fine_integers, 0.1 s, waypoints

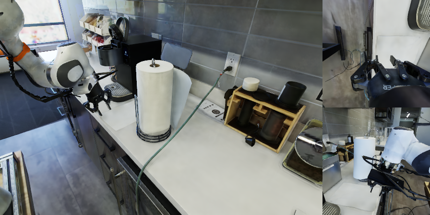R 479 162 64, 27 2 -96, 96 10 27, 49. Camera 263 -571 547, 52 66 -54, 80 -60 2
47891,16215,6449,19634,21875,2940,4876

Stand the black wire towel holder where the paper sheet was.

47637,14330,14196,18636,22137,2762,5157
